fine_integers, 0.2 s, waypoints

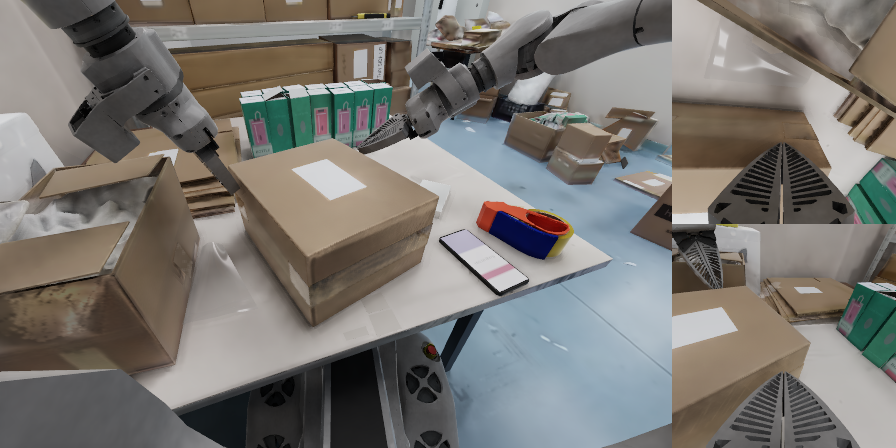R 350 -40 909, 10 81 -58, 99 -4 12, 0. L 187 212 914, 32 -20 -93, 74 66 11, 0. Base. Camera -233 27 1162, 78 0 -63, -1 -100 -2
35043,-4004,90875,-16647,-17035,-9805,0,18718,21235,91432,11491,25075,-639,0,0,0,0

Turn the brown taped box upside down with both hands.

34846,-3700,89713,-16541,-16969,-9854,0,18881,21095,90288,11532,25165,-709,0,0,-1,0
